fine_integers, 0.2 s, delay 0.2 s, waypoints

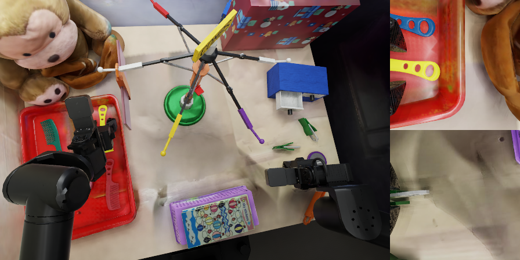R 251 -293 23, -1 -18 -98, 100 -8 0, 19. L 506 294 13, 55 3 -84, 5 -100 0, 34. Camera 325 142 731, 16 -19 -97, -15 -97 17
25062,-29335,2340,22134,20437,-1972,1908,50570,29367,1286,-29939,-735,-8938,3448

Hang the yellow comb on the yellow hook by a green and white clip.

24839,-29319,2147,22182,20466,-1953,0,50422,29436,1140,-29959,-678,-8859,0
